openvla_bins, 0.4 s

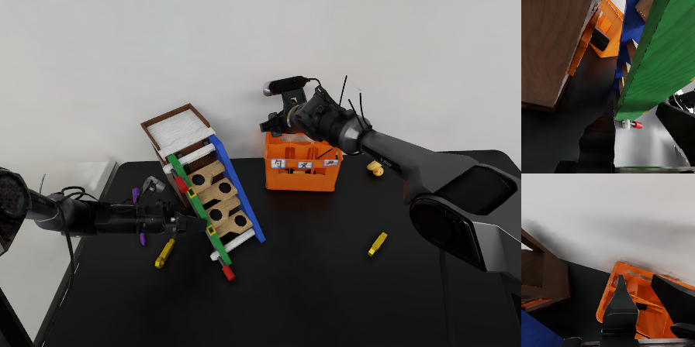R 55 -129 689, -20 -13 97, 95 -25 16, 43. L -145 105 628, 88 10 47, 45 12 -88, 68. Camera 628, -4 -65 -76

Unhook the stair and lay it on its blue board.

128 128 128 128 128 128 111 132 128 130 128 128 128 174
